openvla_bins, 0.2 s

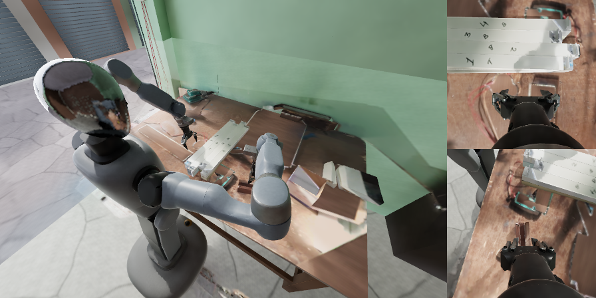R 150 174 897, -14 66 74, 27 -69 67, 41. L -236 -24 1181, 18 76 62, -54 61 -59, 103. Camera 874, 0 -70 -72

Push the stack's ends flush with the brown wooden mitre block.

152 143 114 127 122 121 75 128 127 128 128 128 128 255
